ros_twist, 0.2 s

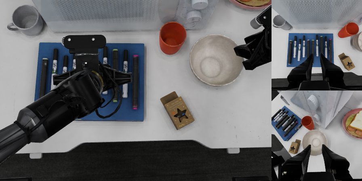R 348 -273 170, 29 46 -84, 63 -75 -19, 35. L 288 77 169, 42 -1 -91, 0 -100 1, 21. Camera 84 -9 856, 23 0 -97, -2 -100 0

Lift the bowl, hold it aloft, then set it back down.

right_twist: {linear: {x: 0.053, y: -0.015, z: -0.071}, angular: {x: 0.10, y: 0.01, z: 0.05}}
right_gripper: {position: 0.034}
left_twist: {linear: {x: -0.002, y: -0.070, z: -0.063}, angular: {x: 0.06, y: 0.04, z: -0.02}}
left_gripper: {position: 0.021}
